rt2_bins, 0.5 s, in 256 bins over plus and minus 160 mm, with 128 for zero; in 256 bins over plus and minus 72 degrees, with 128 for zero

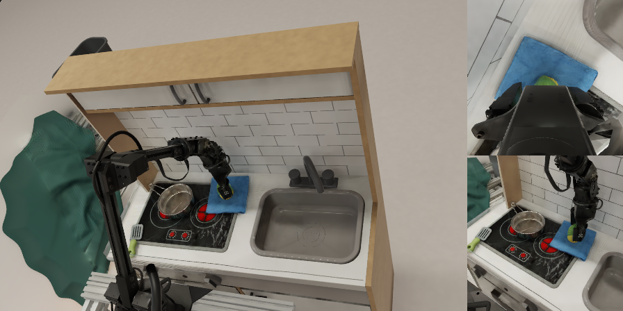R 348 -31 95, 2 0 -100, -82 -57 -1, 55. Camera -195 -503 913, 56 42 -72, 26 -91 -32

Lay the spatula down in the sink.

0 86 176 155 127 127 162 73
